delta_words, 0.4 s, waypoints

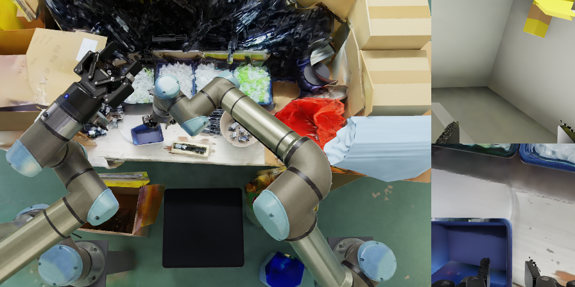R -202 1310 456, -20 98 -6, 95 20 23, 34. L -187 707 410, 67 -16 73, -67 29 68, 87. Camera 1396, 0 96 29, 100 0 0

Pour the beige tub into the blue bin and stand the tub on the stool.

R right 5 up 6 away 2 cw 1 tipright 1 open 1 L right 0 tipaway 0 open 1
